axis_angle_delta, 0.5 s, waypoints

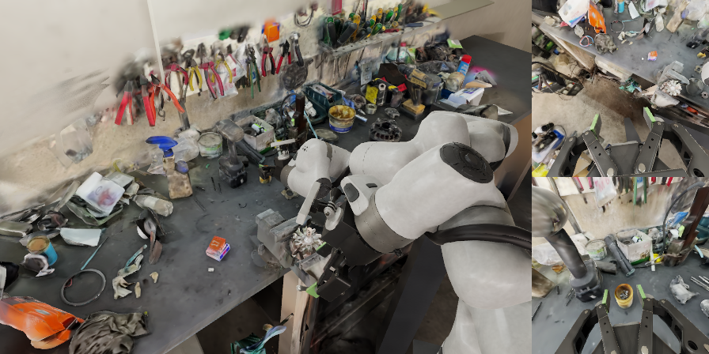R 608 -302 90, 64 -66 -39, -72 -70 0, 59. L 346 356 397, 48 -2 -88, -2 -100 2, 88. Camera 324 808 997, 20 -74 -64, -96 -27 1

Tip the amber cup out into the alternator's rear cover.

right position: 1.4 -1.5 -4.4; rotation: 0.61 -0.73 -0.31 0.2; gripper: 5.9
